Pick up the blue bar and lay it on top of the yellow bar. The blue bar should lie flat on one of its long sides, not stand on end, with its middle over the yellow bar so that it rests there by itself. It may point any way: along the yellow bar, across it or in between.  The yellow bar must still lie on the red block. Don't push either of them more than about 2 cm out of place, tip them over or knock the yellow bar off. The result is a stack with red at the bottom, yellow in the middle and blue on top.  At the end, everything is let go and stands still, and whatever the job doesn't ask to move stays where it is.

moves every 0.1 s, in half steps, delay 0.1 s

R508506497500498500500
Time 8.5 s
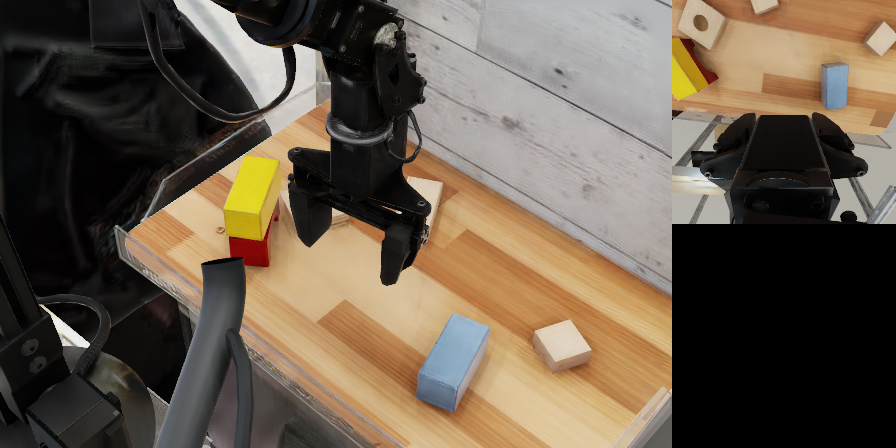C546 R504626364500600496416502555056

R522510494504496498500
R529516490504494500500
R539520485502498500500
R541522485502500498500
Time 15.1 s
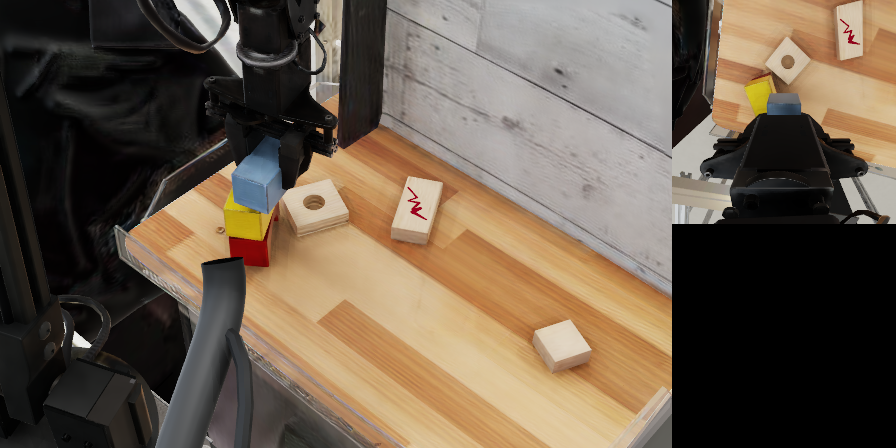C546 R488628387500600500411500545028

R487502515
R487502515
R487502515
R487502513
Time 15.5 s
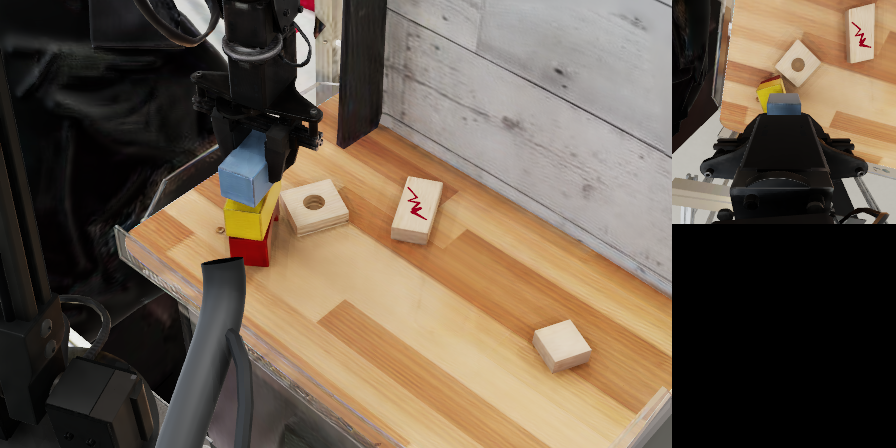C546 R486629389500600500411500545028

R491500511
R494500506
R498498504
R498498504
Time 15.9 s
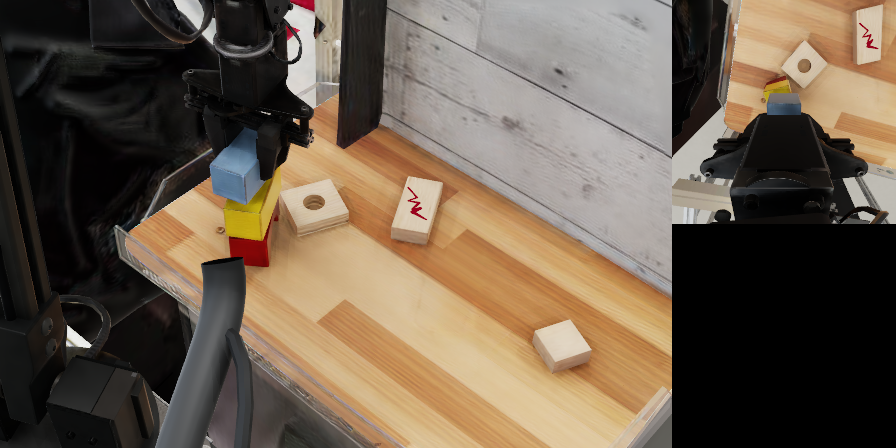C546 R485629390500600499410500545028

R498498504
R498498504
hold
hold
hold
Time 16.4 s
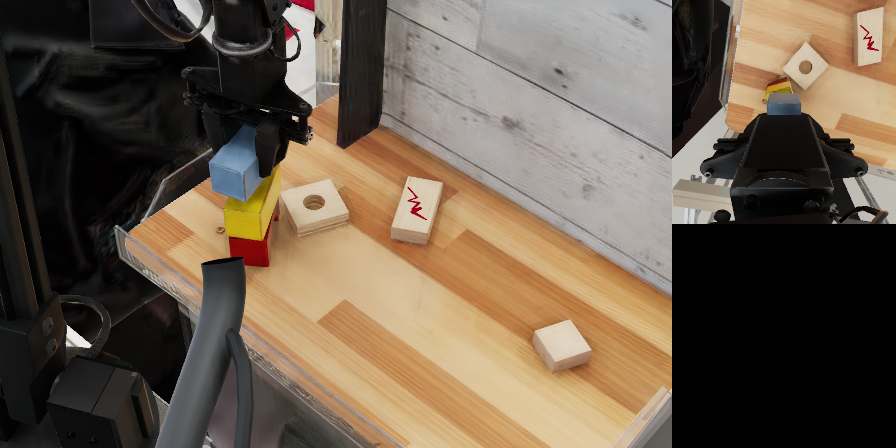C546 R484629391500600500410500544028

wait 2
R502506500
R502512500
R502510498
R500512498
R502514498
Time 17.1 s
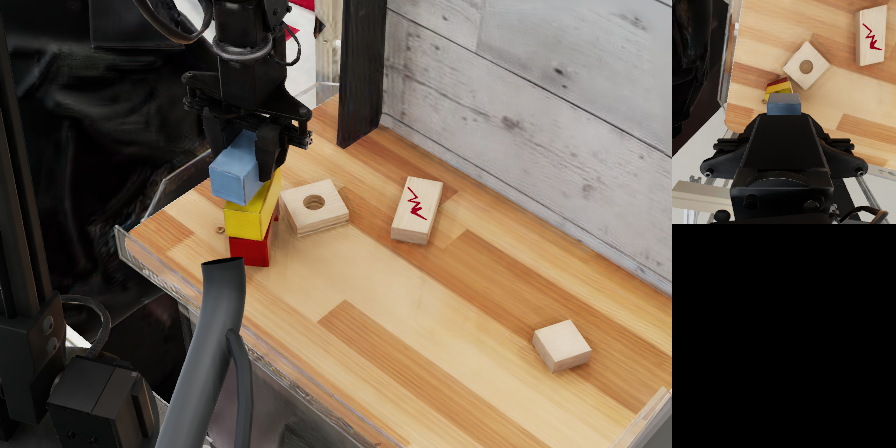C546 R484630391500600499410500544028

R502512498
R502512496
R500512496
R500514496
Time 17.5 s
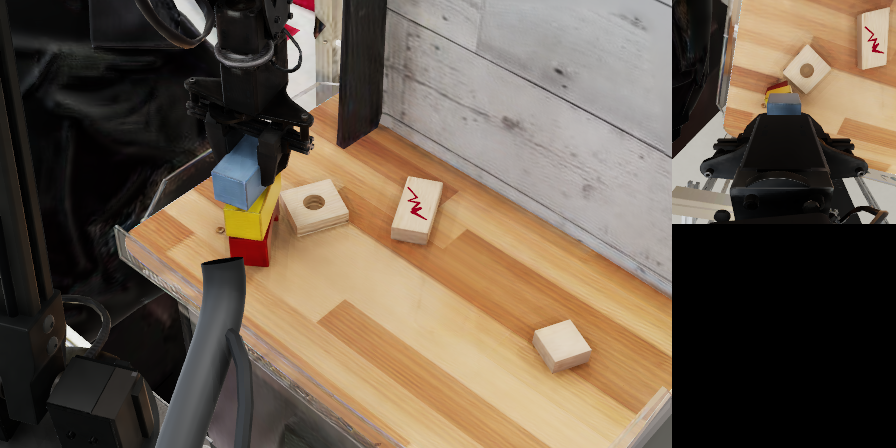C546 R485632391500600500410500544028

R500516498
R500500500
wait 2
R500504498
R500504498500500500529
R500504498500500500529
R500504498500500500524
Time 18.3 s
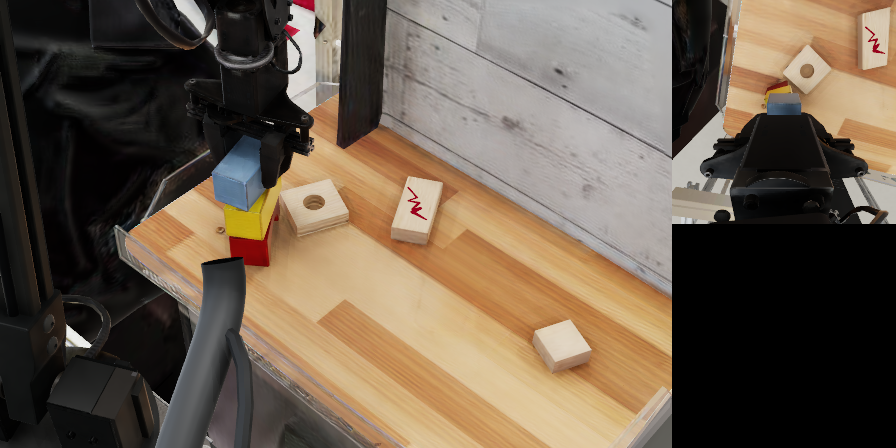C546 R485633391500600499410500544051

R500500500502500500505
hold
hold
hold
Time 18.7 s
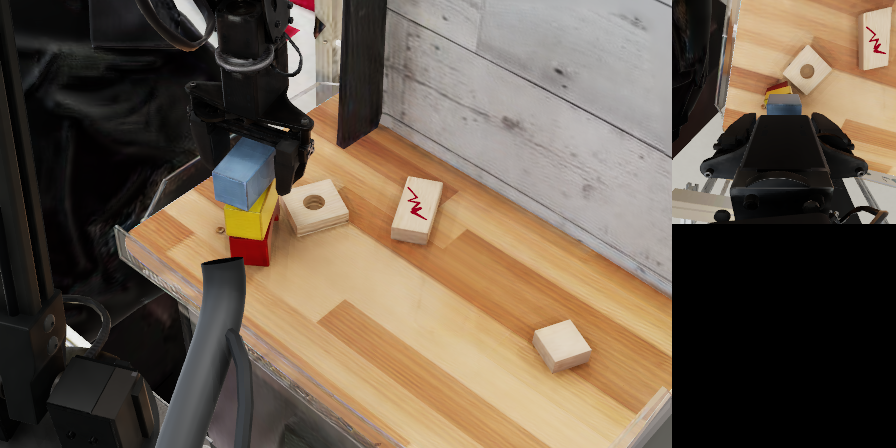C546 R485633391500600500410500544055

R500476500
R500454500
R500430502
R502410504
R502440506
R502476504
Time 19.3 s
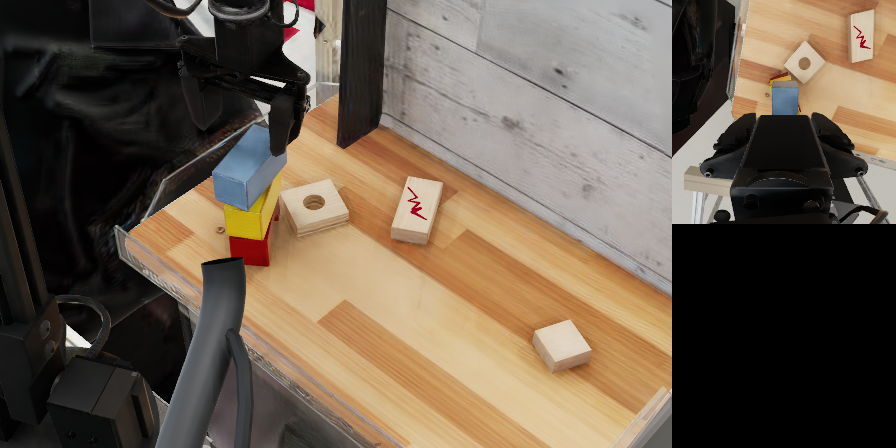C546 R484621391499600499410500544055

R502494500
hold
hold
hold
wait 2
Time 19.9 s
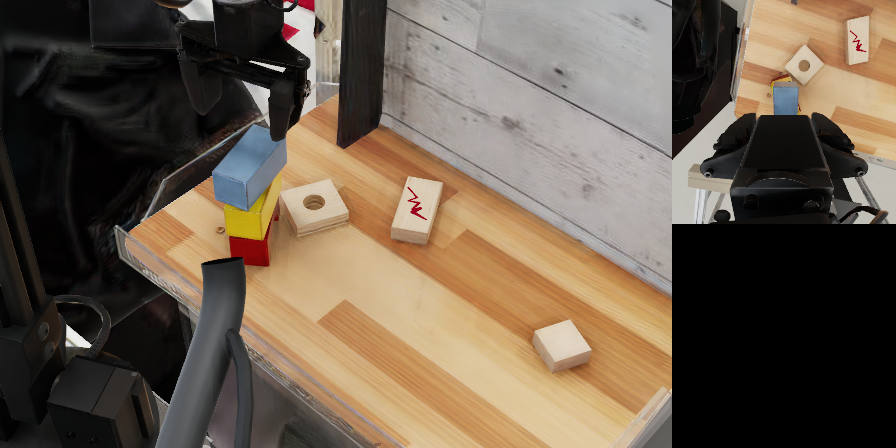C546 R484620391499600500410499544055

hold
hold
hold
hold
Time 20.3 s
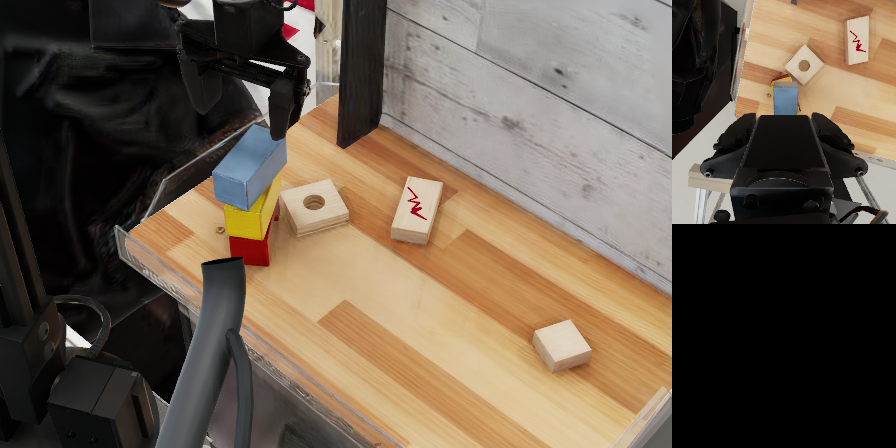C546 R484620391499600500410499544055

hold
hold
hold
hold
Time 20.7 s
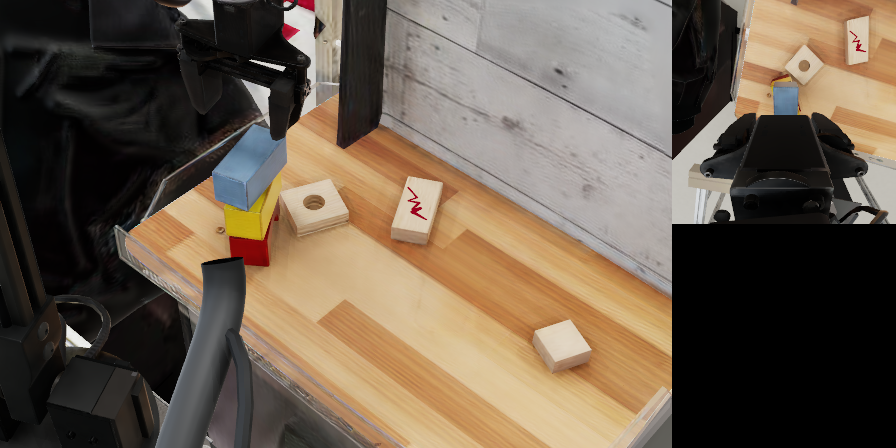C546 R484620391499600500410499544055

hold
hold
hold
hold
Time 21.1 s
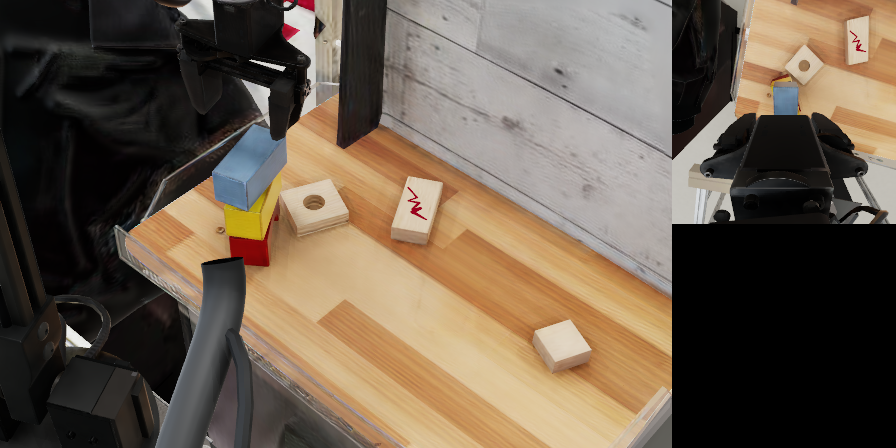C546 R484620391499600500410499544055

done
